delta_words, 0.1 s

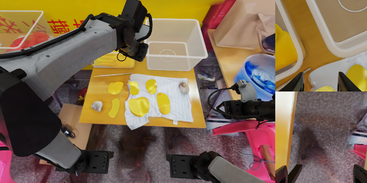R 369 470 153, -5 93 38, 99 1 10, 75. L -5 385 378, 22 84 50, 89 4 -45, 38. Camera 547, -2 90 44, 100 2 0

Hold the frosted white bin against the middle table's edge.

R right 0 open 1 L right 9 up 11 away 29 ccw 12 tipright 4 open 3
